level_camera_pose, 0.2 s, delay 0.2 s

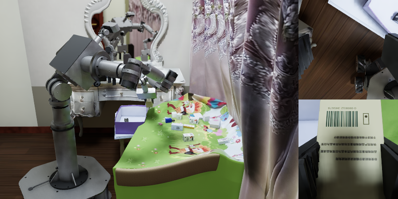R 2 728 1950, 17 76 63, 98 -9 -15, 43. L -323 640 2182, -1 100 -1, 60 0 -80, 72. Camera 852, 0 34 94, 100 0 0
R500682738517576563598491485043 L419660795499600499560500420072

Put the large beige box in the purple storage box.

R473695742514576563599491488042 L420660795499600499560500420072
